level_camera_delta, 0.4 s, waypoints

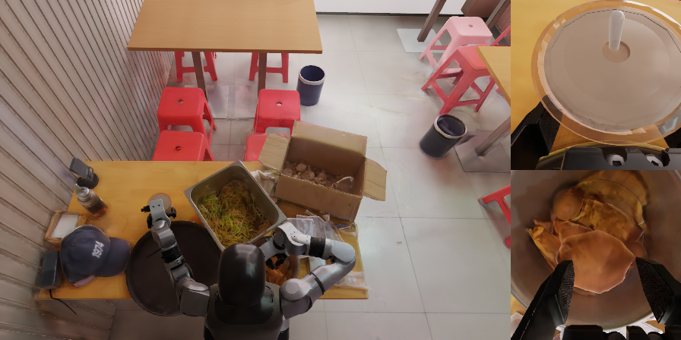R 77 1084 324, -21 97 -15, -56 0 83, 56. L -352 1132 524, -24 62 74, 95 1 30, 76. Camera 1193, 1 84 54, 100 -2 0

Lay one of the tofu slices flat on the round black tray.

R379421484496497508497 L476475415500507499497
